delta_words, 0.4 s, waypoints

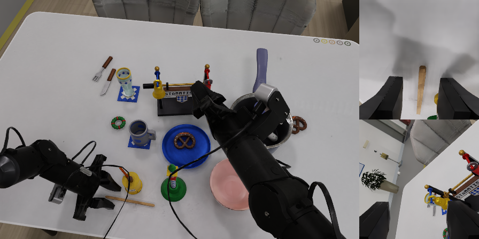R 52 405 275, -36 24 90, 55 84 -1, 50. L -171 681 164, 49 86 -13, 17 5 98, 30. Camera 698, 0 87 50, 100 0 0

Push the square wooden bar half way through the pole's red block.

R right 0 close 1 L right 1 down 1 away 1 tipaway 0 close 30
